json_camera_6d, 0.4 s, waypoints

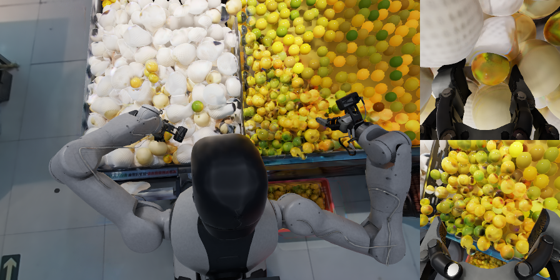R 459 -110 919, -35 -54 76, 90 -43 10, 121. L -211 -27 1153, 14 20 97, -38 91 -14, 56. Camera 1172, -1 -29 -96
{"right": {"position": [0.459, -0.110, 0.919], "rotation": [-0.275, -0.719, -0.638, 0.895, -0.433, 0.103], "gripper": 0.121}, "left": {"position": [-0.211, -0.027, 1.153], "rotation": [0.915, 0.348, -0.204, -0.379, 0.915, -0.138], "gripper": 0.056}}

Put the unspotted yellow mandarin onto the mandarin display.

{"right": {"position": [0.459, -0.110, 0.919], "rotation": [-0.275, -0.719, -0.638, 0.895, -0.433, 0.103], "gripper": 0.121}, "left": {"position": [-0.212, -0.025, 1.155], "rotation": [0.915, 0.349, -0.203, -0.380, 0.915, -0.137], "gripper": 0.029}}
